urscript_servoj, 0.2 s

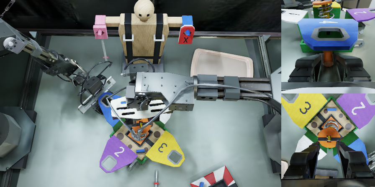R joints -5 28 -23 0 84 80, 28 23 144, 0 -1 -100, -12 99 -1, 32. L joints 47 30 41 -86 69 159, 85 108 21, -62 -70 -36, -75 66 2, 21. Camera -176 27 808, 40 0 -92, 2 -100 0
servoj([-0.0793, 0.4897, -0.3961, -0.0005, 1.4674, 1.3970]) # right
rq_move(127) # right
servoj([0.8123, 0.5291, 0.7134, -1.4941, 1.1992, 2.7673]) # left
rq_move(172) # left

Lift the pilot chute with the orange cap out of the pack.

servoj([-0.0945, 0.4741, -0.3659, 0.0253, 1.4316, 1.3643]) # right
rq_move(255) # left
